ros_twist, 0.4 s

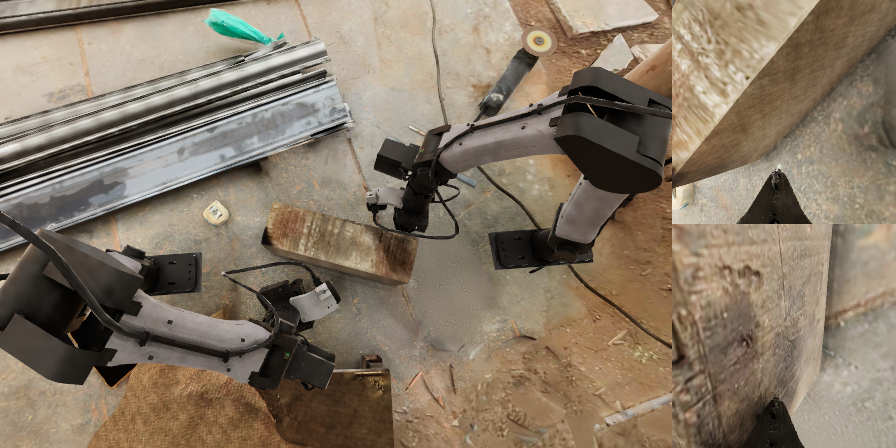R 61 -126 91, -48 15 -87, 82 -28 -50, 0. L -37 113 142, 60 -21 -77, -77 -41 -49, 0. Camera -88 65 828, 24 -6 -97, -8 -100 4

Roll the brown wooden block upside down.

right_twist: {linear: {x: -0.026, y: 0.008, z: 0.002}, angular: {x: 0.13, y: -0.05, z: 0.04}}
right_gripper: {position: 0.000}
left_twist: {linear: {x: -0.005, y: 0.006, z: -0.005}, angular: {x: -0.18, y: 0.02, z: 0.08}}
left_gripper: {position: 0.000}
